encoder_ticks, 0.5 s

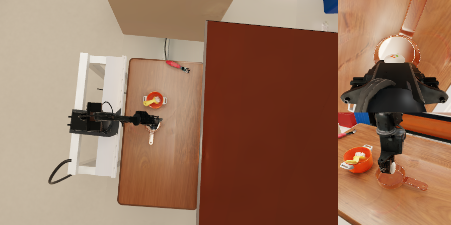R joints 3 6 38 2 50 74, 248 17 52, -1 0 -100, -96 -29 1, 32. Camera 328 -37 1300, 0 8 -100, 100 6 0
2083,2111,2476,2069,2617,2889,32

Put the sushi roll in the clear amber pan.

2073,2124,2505,2061,2571,2887,0
